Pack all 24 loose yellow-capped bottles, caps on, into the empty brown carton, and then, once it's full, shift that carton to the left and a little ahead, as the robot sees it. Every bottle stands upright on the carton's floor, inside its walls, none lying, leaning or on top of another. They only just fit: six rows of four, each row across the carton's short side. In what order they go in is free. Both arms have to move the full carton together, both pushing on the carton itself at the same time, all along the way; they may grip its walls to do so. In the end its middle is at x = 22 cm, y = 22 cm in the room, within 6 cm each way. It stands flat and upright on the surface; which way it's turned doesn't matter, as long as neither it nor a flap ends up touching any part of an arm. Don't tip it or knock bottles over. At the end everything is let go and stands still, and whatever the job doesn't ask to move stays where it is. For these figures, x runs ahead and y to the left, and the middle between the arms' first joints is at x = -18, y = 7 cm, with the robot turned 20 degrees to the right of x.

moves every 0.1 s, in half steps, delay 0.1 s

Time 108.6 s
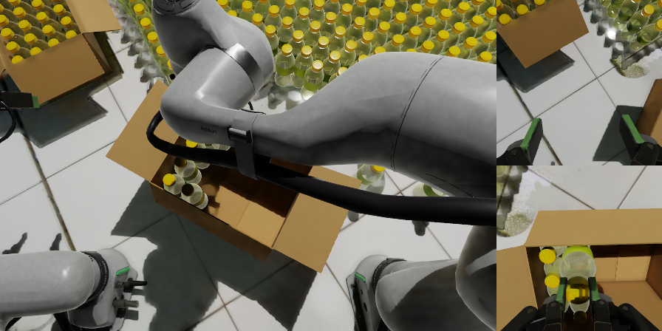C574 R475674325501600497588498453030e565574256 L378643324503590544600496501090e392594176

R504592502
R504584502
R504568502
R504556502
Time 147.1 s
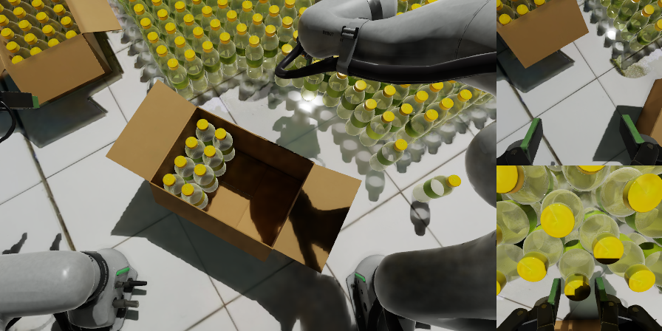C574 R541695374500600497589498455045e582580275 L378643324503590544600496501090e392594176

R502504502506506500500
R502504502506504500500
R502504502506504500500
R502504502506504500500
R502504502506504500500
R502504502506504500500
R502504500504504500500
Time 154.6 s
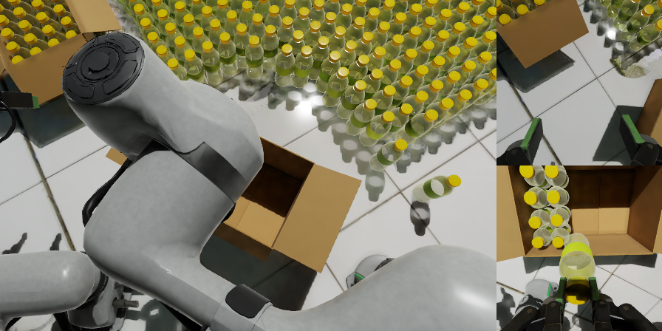C574 R469642283500600501588501453030e568571215 L378643324503590544600496501090e392594176

R500496500
R500496500
R500496500
R500496500
R500496500
R500496500
R500496498
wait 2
R502500496
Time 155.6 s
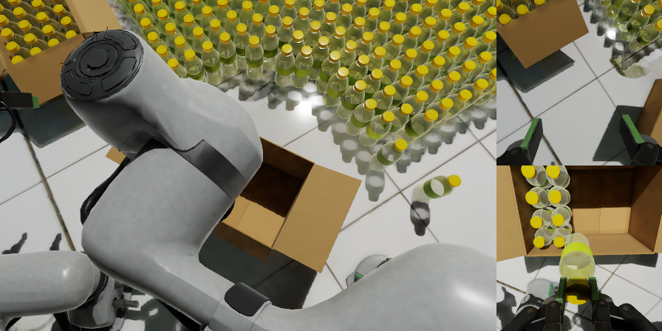C574 R468642284499600501588501453030e568571216 L378643324503590544600496501090e392594176

R504500498
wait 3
R502516498
R502532498
R502560500
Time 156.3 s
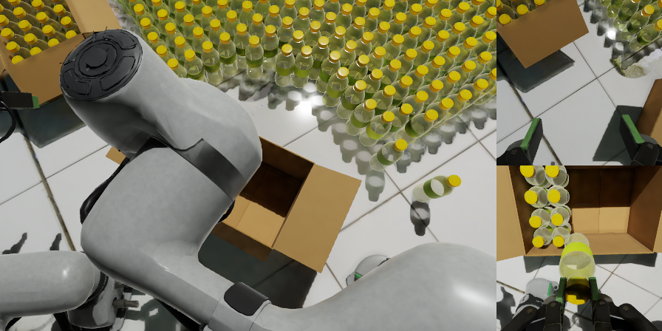C574 R468642283500600500588500453030e568571216 L378643324503590544600496501090e392594176

R502584500
R498600500
R496608496
R494610496
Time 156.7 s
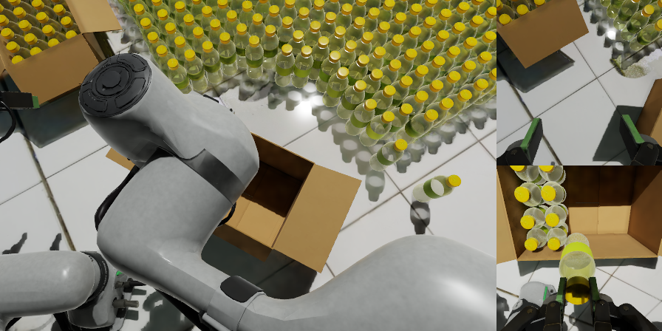C574 R469652282501600498589498454030e567571217 L378643324503590544600496501090e392594176

R494608496
R498608500
R500608504
R502610504
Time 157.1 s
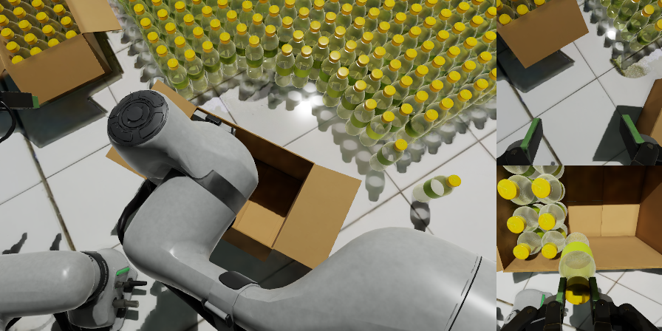C574 R468668281500600498588499453030e566571221 L378643324503590544600496501090e392594176

R500610504
R500604504
R498596504
R498580504
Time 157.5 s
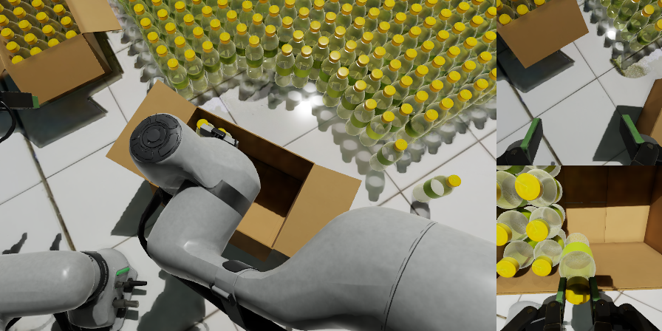C574 R468682281501600499588499452030e565571228 L378643324503590544600496501090e392594176

R498568504
R498554502
R498546500
R498540498
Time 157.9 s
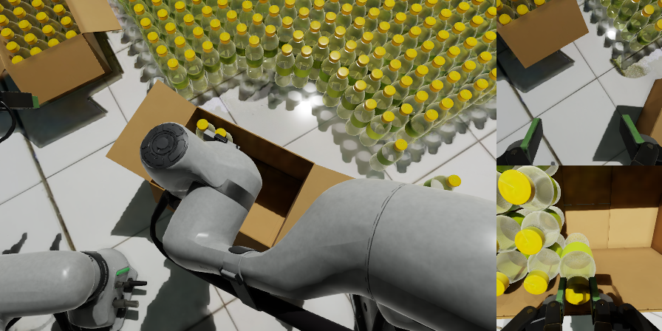C574 R468690282501600498588498452030e564571236 L378643324503590544600496501090e392594176

R498538498
R498530498
R498522498
R498516498
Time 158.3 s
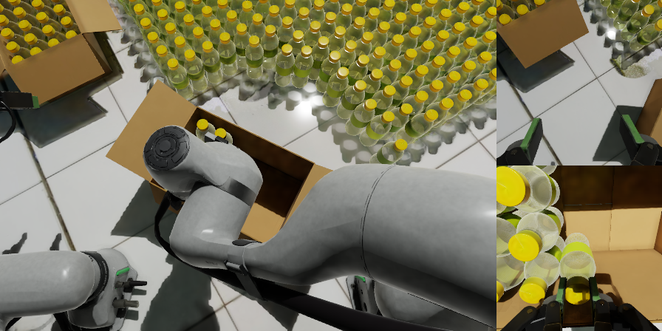C574 R468692282501600498588498452030e564571240 L378643324503590544600496501090e392594176

R500514498506498500490
R500512500506498500490
R500512500506498500490
R500512500506496502490
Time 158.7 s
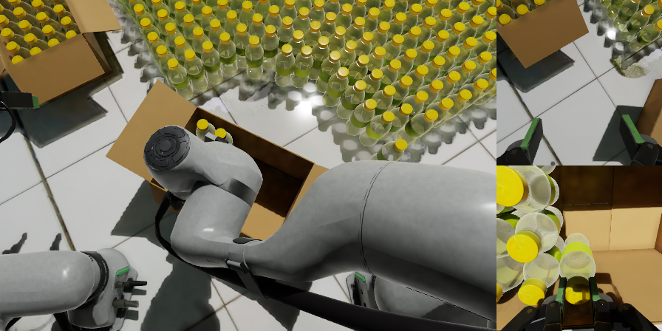C574 R468693282501600497587498451030e564571241 L378643324503590544600496501090e392594176

R498510498506496502490
R498510498506496502490
R500510498506496502490
R500510498506496502490
R500510498506496502490
R500510498506496502490
R500510498506496502490
R500510498506496500490
R500508500506496500490
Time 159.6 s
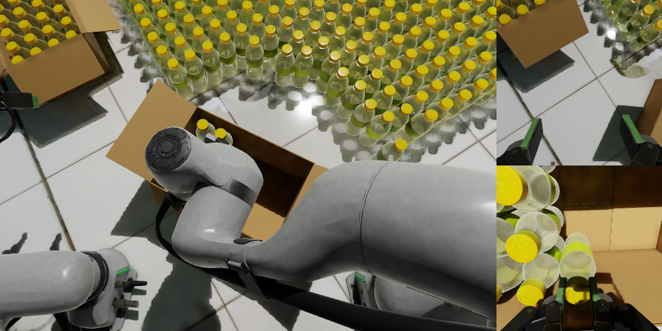C574 R468694281500600498588499452030e564571241 L378643324503590544600496501090e392594176

hold
hold
hold
R500500502502500500515
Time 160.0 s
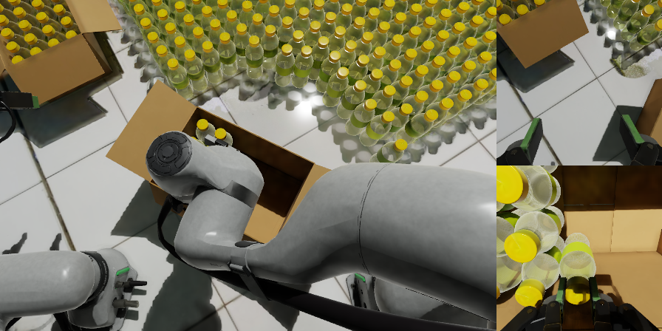C574 R468694281500600499588499453030e564571241 L378643324503590544600496501090e392594176

R500498502502502500515
R500480500502502500515
R502464500502502498509
R508426500
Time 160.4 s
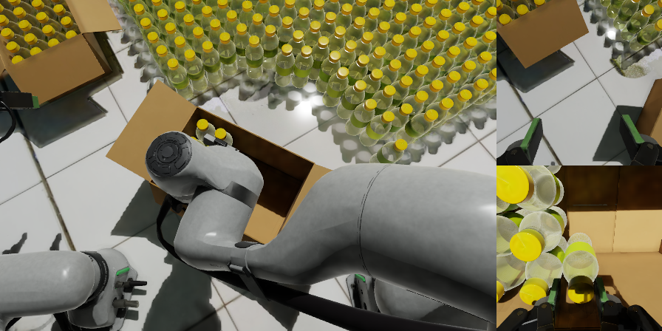C574 R467693282499600500588501453045e564571240 L378643324503590544600496501090e392594176

R514394503
R540392546
R561404587
R584440623498496496500
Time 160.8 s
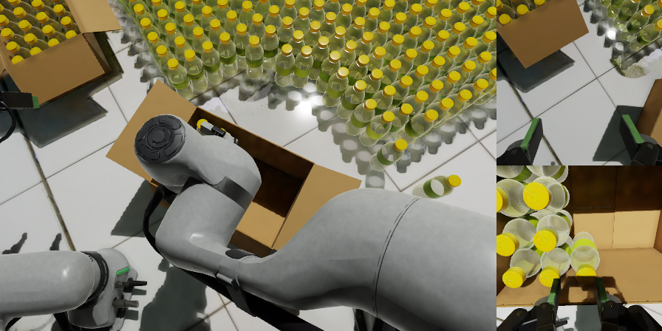C574 R468679289499600503587503451045e565570231 L378643324503590544600496501090e392594176

R593472639492496498500
R596494645488496497500
R594504647488496497500
R588508647488494495500
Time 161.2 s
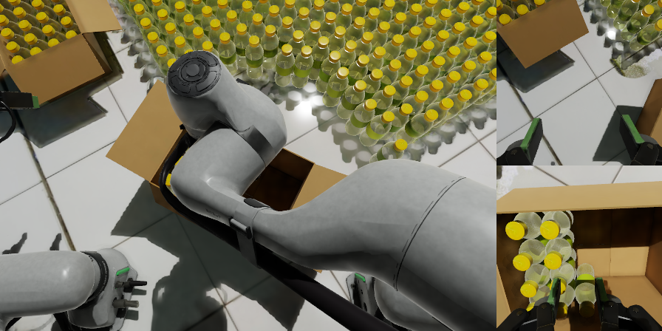C574 R482674313499600506587504451045e566570233 L378643324503590544600496501090e392594176

R582510647486494497500
R578510646486494497500
R578512648486494499500
R576512650486494499500
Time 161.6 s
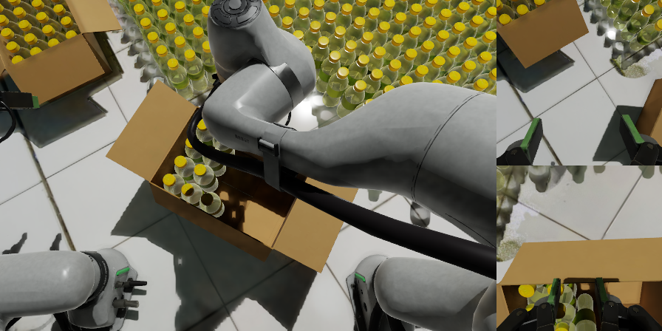C574 R494674334500600506587503451045e569571245 L378643324503590544600496501090e392594176

R576516650486494499500
R576520650486496499500
R576524650486496499500
R570532642486494499500
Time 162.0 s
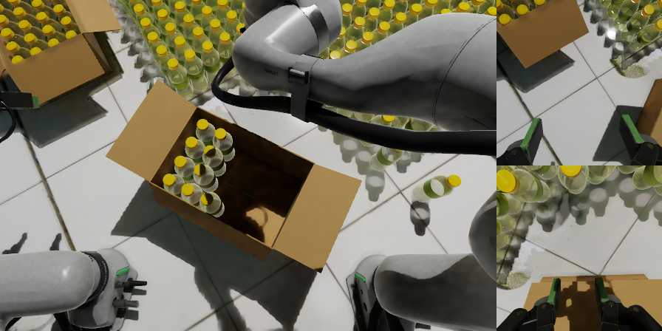C574 R506674358500600506587503451045e574575261 L378643324503590544600496501090e392594176

R565538632486494499500
R554546613486494499500
R545552597488494499500
R532558572488494497500
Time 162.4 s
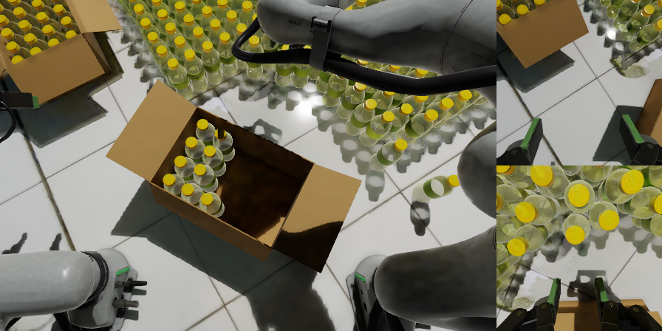C574 R518678381499600505587503451045e578583278 L378643324503590544600496501090e392594176

R523560551488494497500
R515556527488494495500
R509548513490494495500
R506536500490494495500
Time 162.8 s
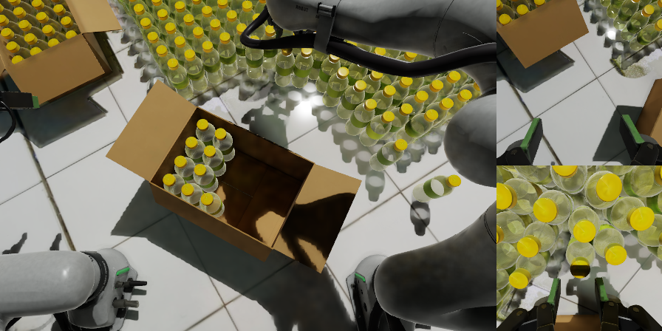C574 R520684389498600503587503451045e579588285 L378643324503590544600496501090e392594176

R506524494492494496500
R508518492492494494500
R510516493492494494500
R511516491492496494500
